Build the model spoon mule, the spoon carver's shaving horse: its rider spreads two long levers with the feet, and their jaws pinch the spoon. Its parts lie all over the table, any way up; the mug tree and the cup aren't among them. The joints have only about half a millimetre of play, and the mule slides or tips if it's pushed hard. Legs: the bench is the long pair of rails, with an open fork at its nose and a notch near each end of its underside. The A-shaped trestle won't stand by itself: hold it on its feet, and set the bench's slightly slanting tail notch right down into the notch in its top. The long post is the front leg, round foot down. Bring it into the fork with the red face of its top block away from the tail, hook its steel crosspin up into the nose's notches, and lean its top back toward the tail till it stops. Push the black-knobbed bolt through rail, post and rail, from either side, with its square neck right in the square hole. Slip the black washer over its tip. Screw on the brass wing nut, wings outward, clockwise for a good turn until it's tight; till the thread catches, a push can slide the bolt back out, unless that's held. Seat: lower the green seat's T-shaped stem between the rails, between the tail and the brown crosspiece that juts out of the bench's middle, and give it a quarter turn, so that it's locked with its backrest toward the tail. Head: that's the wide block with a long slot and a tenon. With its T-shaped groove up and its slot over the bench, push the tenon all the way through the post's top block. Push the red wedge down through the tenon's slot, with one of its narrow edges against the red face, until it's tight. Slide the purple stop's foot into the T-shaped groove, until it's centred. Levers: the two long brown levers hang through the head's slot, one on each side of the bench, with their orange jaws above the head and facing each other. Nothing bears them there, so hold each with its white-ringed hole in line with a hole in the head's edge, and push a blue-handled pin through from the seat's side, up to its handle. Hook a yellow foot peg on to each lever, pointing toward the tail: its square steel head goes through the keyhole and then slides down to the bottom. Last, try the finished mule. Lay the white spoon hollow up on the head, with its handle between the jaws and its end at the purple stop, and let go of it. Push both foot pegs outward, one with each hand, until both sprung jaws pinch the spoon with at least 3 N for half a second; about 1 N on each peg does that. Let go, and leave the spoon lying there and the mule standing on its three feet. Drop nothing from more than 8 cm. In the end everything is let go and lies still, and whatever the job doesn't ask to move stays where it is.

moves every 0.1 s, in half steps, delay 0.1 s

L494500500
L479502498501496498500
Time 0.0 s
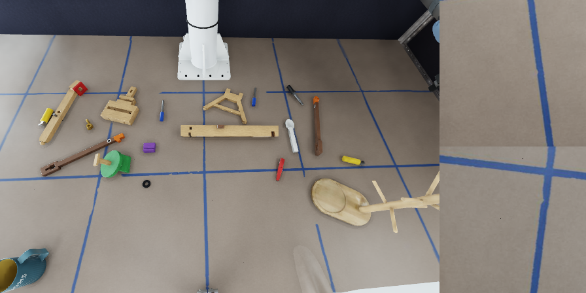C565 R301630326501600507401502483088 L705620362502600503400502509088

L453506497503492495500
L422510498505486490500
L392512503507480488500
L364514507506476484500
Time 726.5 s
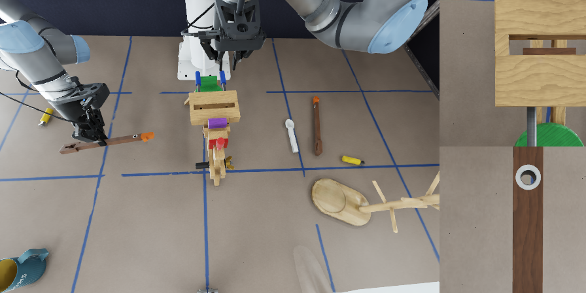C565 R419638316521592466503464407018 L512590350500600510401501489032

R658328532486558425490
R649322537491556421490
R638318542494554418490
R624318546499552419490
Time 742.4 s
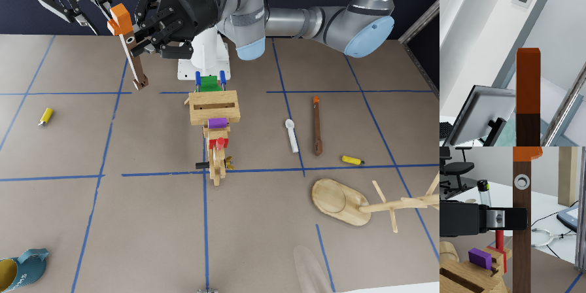C565 R448564345562548438426509433036 L468555320426508434438454564015

L573444422486504488490
L544468458492502494490
L523486479
L512494490
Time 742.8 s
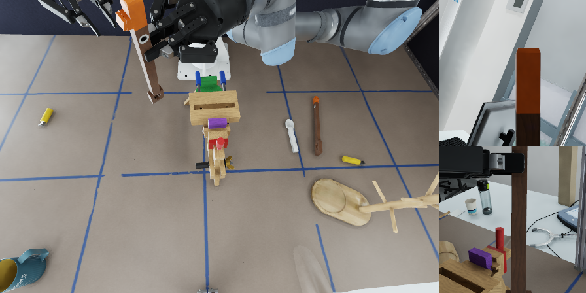C565 R448564345562548438426509433036 L477547309425508434437462568015

L507500494
L503502497
hold
hold
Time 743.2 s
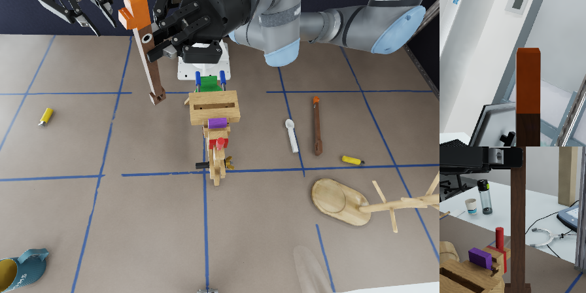C565 R448564345562548438426509433036 L478547308425507435437463568015

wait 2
L516490485497502497490
L562462448490504486490
L624424405482506476490
L686388374475508466490
L662404393479506471490
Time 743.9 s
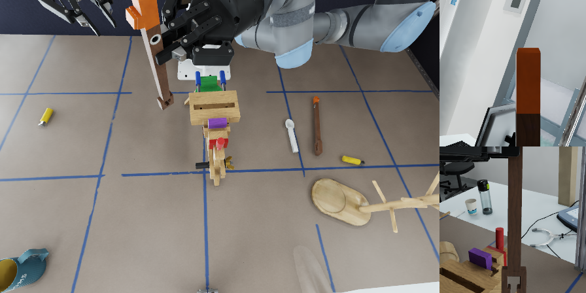C565 R448564345562548438426509433036 L485543303424508435436468570015

L677396401480506468490
L651414426484504474490
L612436448490504480490
L574458468494502487490
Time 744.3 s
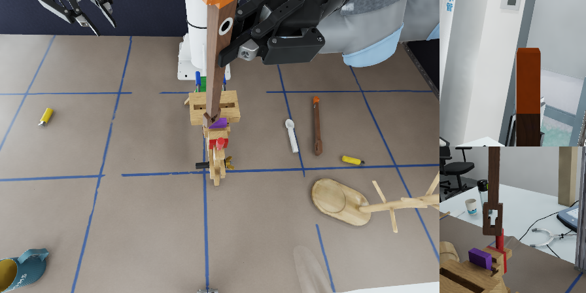C565 R448564345562548438426509433036 L505531290424513436435483574015

L541476484496502493490
L521488492
L510494497
L504496499
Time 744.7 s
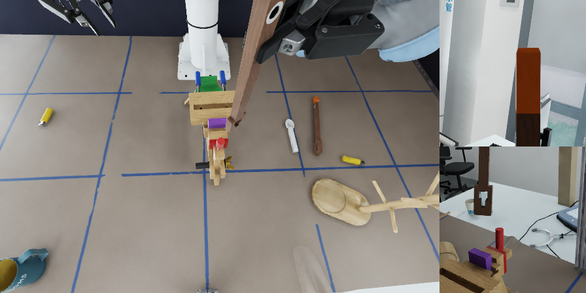C565 R448564345562548438426509433036 L512527287424514437435487575015

hold
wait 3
L502538501504502493490
L516636506511512474490
L540764522523526451490
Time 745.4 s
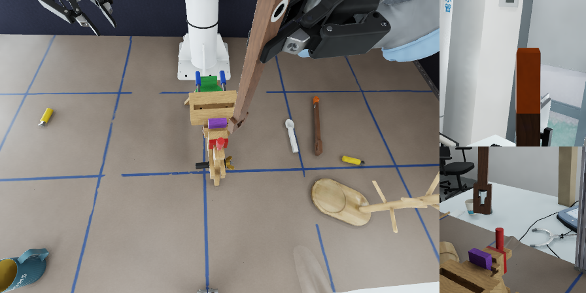C565 R448564345562548438426509433036 L513528287424515437435488575015

L538748522522524454490
L566834553530538441490
L556756548524530455490
L585810581531542449490
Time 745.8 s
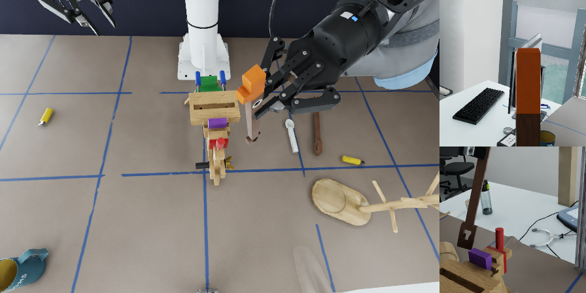C565 R448564345562548438426509433036 L518558289423536447441493581015

L567734570525532463490
L586752591528538462490
L565684572521528473490
L560660570520526477490
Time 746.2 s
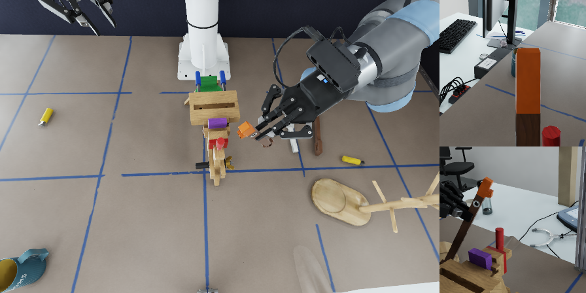C565 R448564345562548438426509433036 L527589298425554463453494588015

L542606550514518485490
L525568534510512491490
L513538521505506494490
L506520513
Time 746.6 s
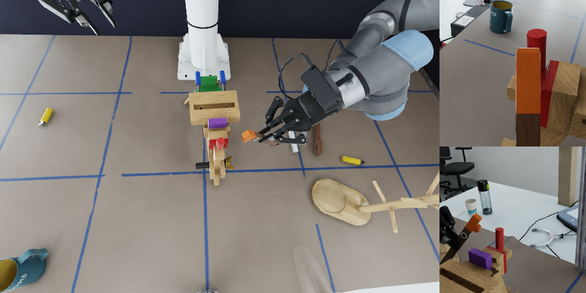C565 R448564345562548438426509433036 L533604304426562473460491591015

L500512508
L500508506
L497504505
hold
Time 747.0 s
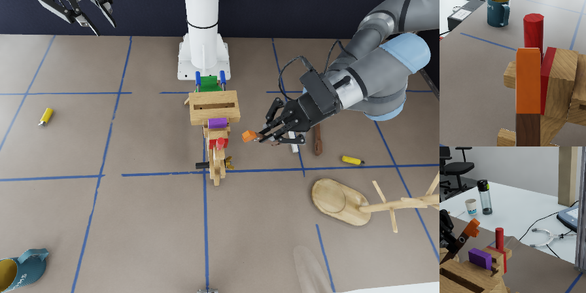C565 R448564345562548438426509433036 L534606305427563474460491591015

hold
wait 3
L502506501502502499490
L504512507
L508522512503504497490
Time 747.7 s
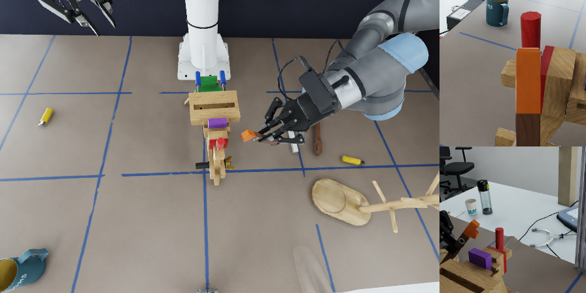C565 R448564345562548438426509433036 L533606306427563475461491591015

L509530516505506496490
L512538519505506496490
L513542523505506496490
L510534518503506497490
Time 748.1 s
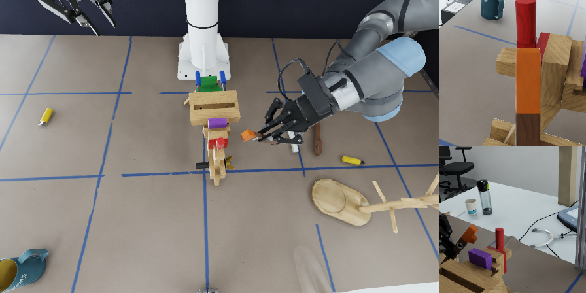C565 R448564345562548438426509433036 L534609307427564477462490592015

L510534520503506497490
L508534521505506496490
L507528517503504497490
L508532519505504496490
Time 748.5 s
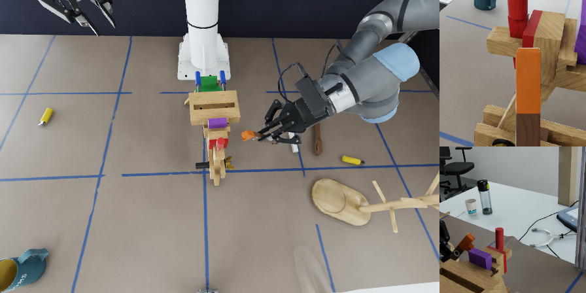C565 R448564345562548438426509433036 L535613310427566480464489593015

L508534521505506496490
L507528517503504497490
L506530521503506497490
L505532524503506497490
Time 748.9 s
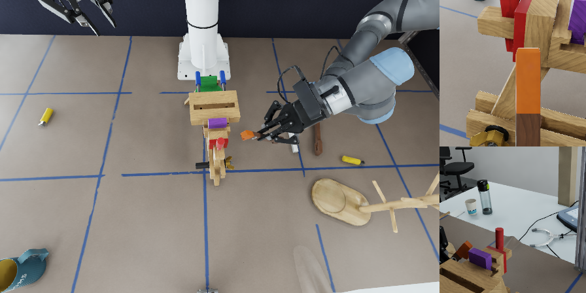C565 R448564345562548438426509433036 L536617312428567482466488593015

L504528520503506497490
L501528523501508498490
L497528526501510498490
L496522522501508498490
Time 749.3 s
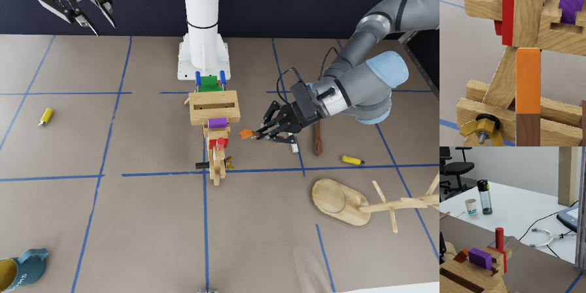C565 R448564345562548438426509433036 L536620314428568485468487594015

L497524524501508498490
L498528528501508498490
L498524521501506498490
L499528525501508498490
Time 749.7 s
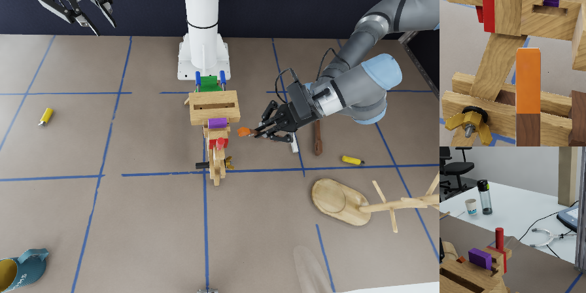C565 R448564345562548438426509433036 L536623317428568488471487595015

L502530527501508498490
L502526520502508499490
L501526523502508499490
L499524525502508499490
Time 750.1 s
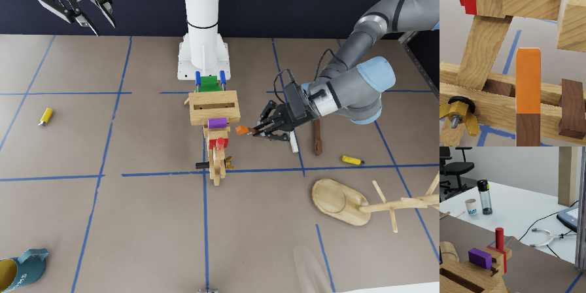C565 R448564345562548438426509433036 L535626320428569490474487596015

L497522524502508499490
L493518525500508500490
L490516524500508500490
L488512522500510500490
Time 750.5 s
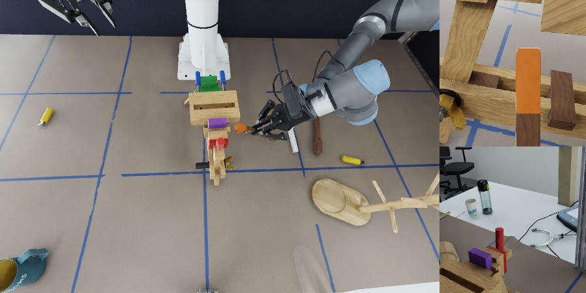C565 R448564345562548438426509433036 L535628323428569493477486596015

L489510520500508500490
L488506516498508501490
L486504515498506501490
L485500513496506501490
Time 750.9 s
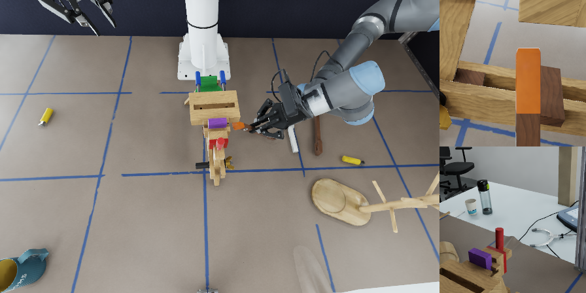C565 R448564345562548438426509433036 L534629325428569495480487597015

L483498513496506501490
L483498511496506501490
L486498510
L488498508
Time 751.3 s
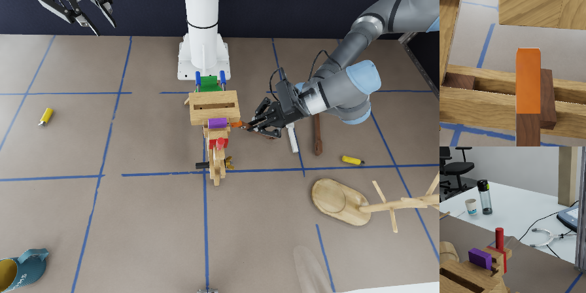C565 R448564345562548438426509433036 L532630327428569496483488598015

L488498508499504502490
L490498507
L490498507499504502490
L492498507
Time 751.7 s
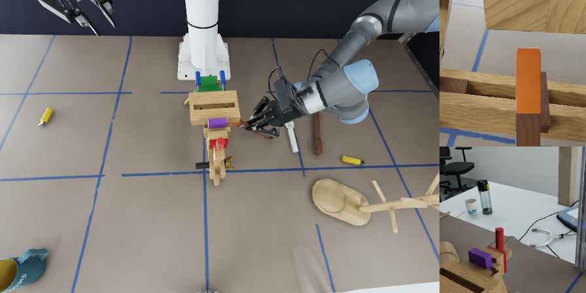C565 R448564345562548438426509433036 L531629328427568496484488598015

L492498507498504501490
L491498505
L491498505
L491498505
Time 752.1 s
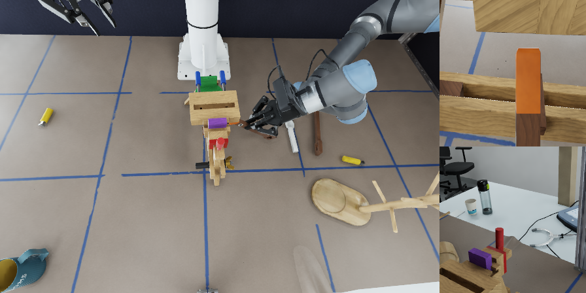C565 R448564345562548438426509433036 L530629329427568497485489598015

L491498505498504501490
L493498504
L493498504
L491498505
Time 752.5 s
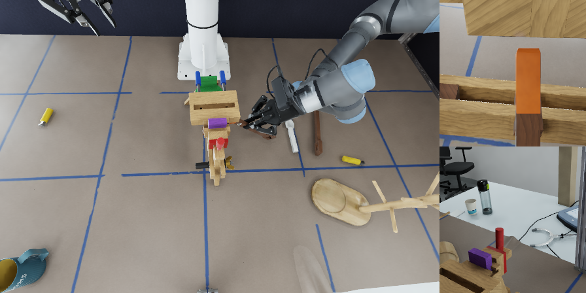C565 R448564345562548438426509433036 L529629329427568497486489598015

L492498507499504502490
L492498507
L493498504
L495498504
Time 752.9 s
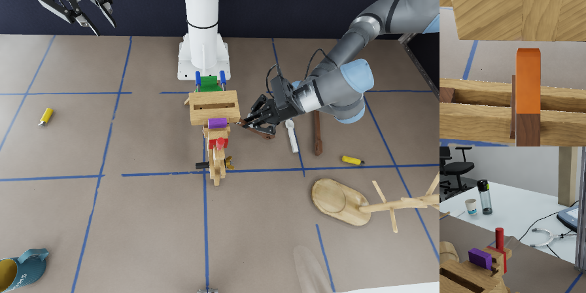C565 R448564345562548438426509433036 L529629330426568498488490599015

L496498501
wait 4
R504502501501502498500
R516506499504506493500
R535512498511512482500
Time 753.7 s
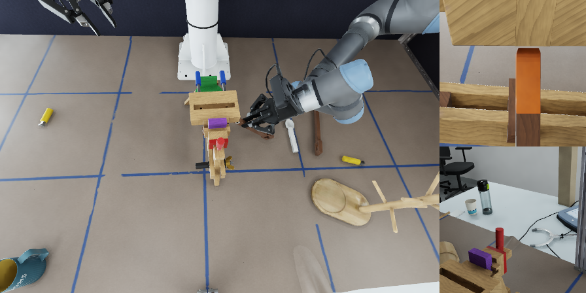C565 R448564345562548438426509433036 L528629330426567498489490599015

R556518498519518471500
R579526499528524460500
R599530502535530450500
R615532508541534442500
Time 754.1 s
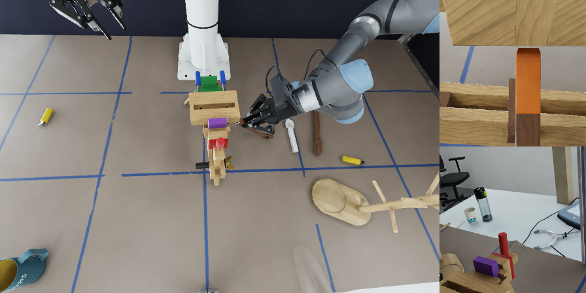C565 R454566345563546437424521439036 L528629330426567498489490599015

R627534514546536436500
R633532521548538431500
R638530528550538431500
R633526533551538433500
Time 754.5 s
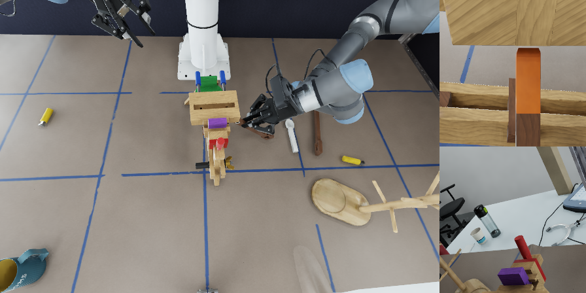C565 R469570346565541436425551457036 L528629330426567498489490599015

R625522536548534436500
R611518536544530443500
R591514533536526452500
R568508526527518465500
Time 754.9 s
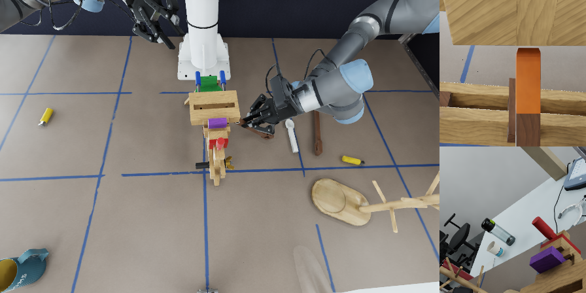C565 R484573350565537434438576480036 L528629330426567498488490599015

R543504518518512476500
R524502512511506486500
R512502507506504492500
R505502503
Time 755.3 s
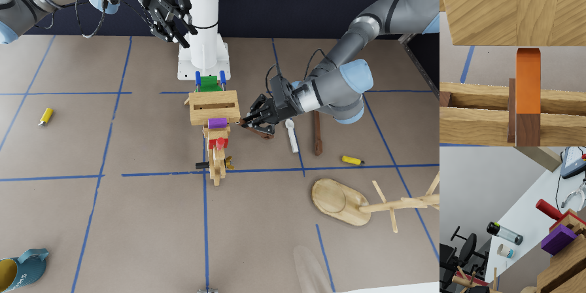C565 R490574353566535433446584491036 L528629330426567498488490599015

R502500501
hold
hold
hold
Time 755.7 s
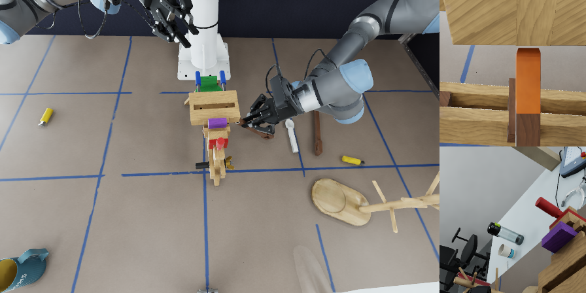C565 R491574353566534433447585492036 L528629330426567498488490599015

R512516505503502495500
R541556519515510481500
R577604540528520462500
R602646563543528448500
R607664581549532440500
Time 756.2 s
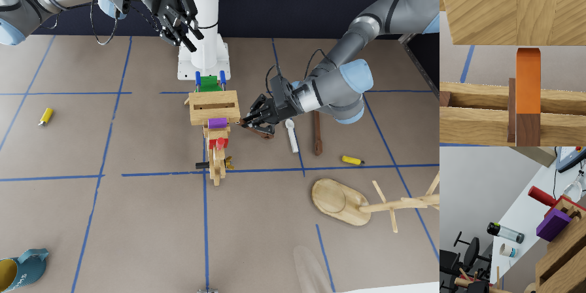C565 R495579355565533432454589499036 L528629330426567498488490599015

R590646578542528446500
R561606559530520462500
R537566539518512476500
R519534521511506486500
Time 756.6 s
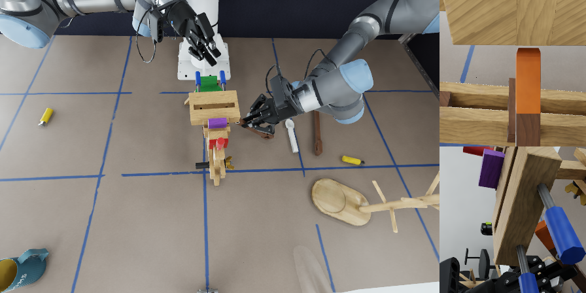C565 R506597363565531430475595519036 L528629330426567498488490599015

R509516510505502494500
R504506505
hold
hold
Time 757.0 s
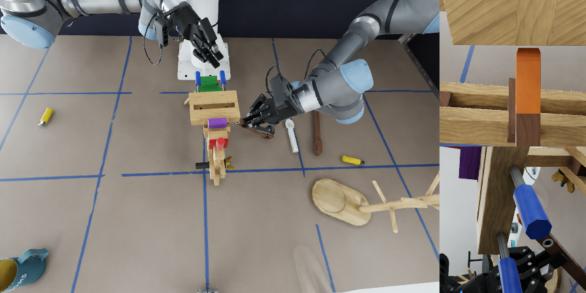C565 R508600365565531430479595523036 L528629330426567498488490599015

hold
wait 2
R499500498500500500464
R499500498500500500464
R499500498500500500464 L500496500
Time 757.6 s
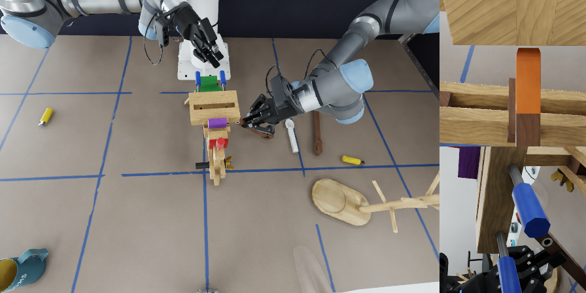C565 R508600366565531430479595523035 L528629330426567498488490599015

L498492499
R499500498500500500481 L498490499
L498488499
L496488499
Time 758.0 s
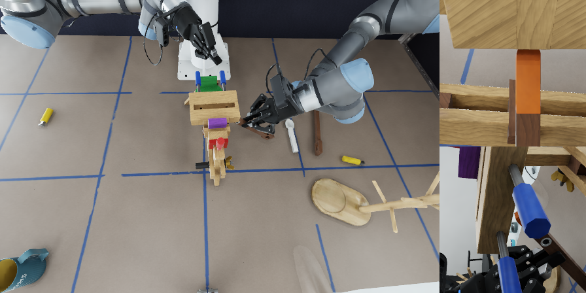C565 R508600365565531430479595523000 L528628330426567498488490599015

L496488499
L496488499
L495488497499500502490
L493488498
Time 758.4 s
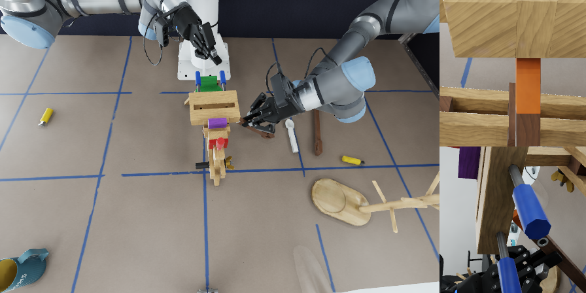C565 R508600365565531430479595523000 L528627330426567498488490599015

L493488498
L493490498
L493490498499500504490
L493490498
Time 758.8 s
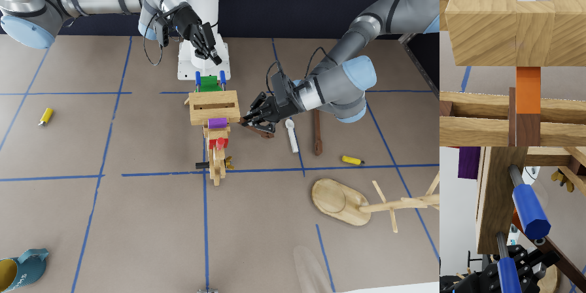C565 R508600365565531430479595523000 L527626330426567498488490599015

L493490498
L495492497499500504490
L496494499
L496494499
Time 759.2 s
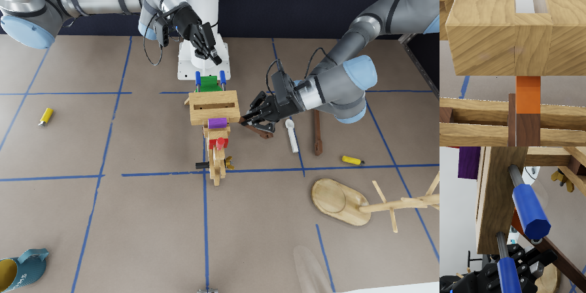C565 R508600365565531430479595523000 L527625330424565498489490599015

L495494497499500504490
L495492497
L495494497
L496494499
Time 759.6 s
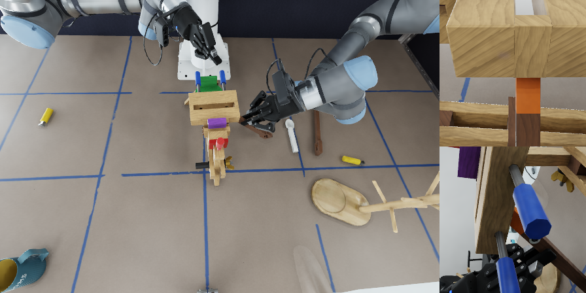C565 R508600365565531430479595523000 L526624330424564498489490599015

L496496499
L496498499
hold
hold
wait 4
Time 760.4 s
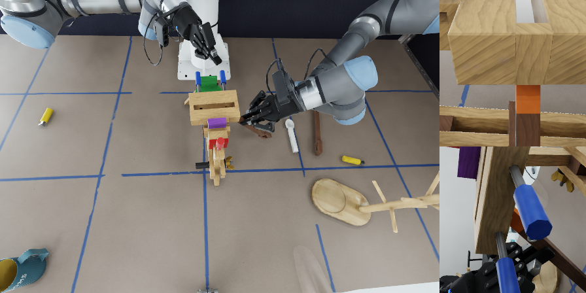C565 R508600365565531430479595523000 L526624329423564498489490599015

hold
L498496501501500504490
L496492499500500506490
L491488498499498511490
L487482498500498513490
L484480496498498515490
L482478497498500515490
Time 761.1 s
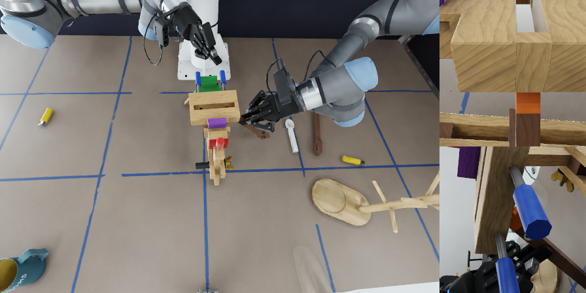C565 R508600365565531430479595523000 L525622329421561497489490599015

L482478497498500515490
L482480497498500515490
L485482498500500513490
L487484498499500511490
